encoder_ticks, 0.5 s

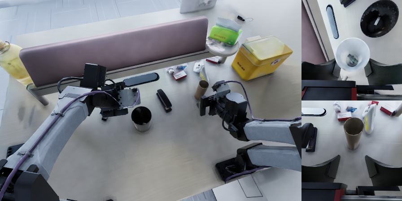R joints 2 71 7 40 1 0, 301 -301 49, 91 2 -42, 2 -100 1, 86. L joints -26 93 75 -40 18 74, 356 115 159, 31 -50 -81, -89 14 -43, 66. Camera -24 80 747, 50 -15 -85, -29 -96 0
2075,2861,2124,2506,2063,2050,86,1755,3106,2901,1587,2256,2892,66

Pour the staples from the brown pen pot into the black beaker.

2067,2867,2106,2559,2048,2051,87,1748,3109,2908,1540,2252,2902,60
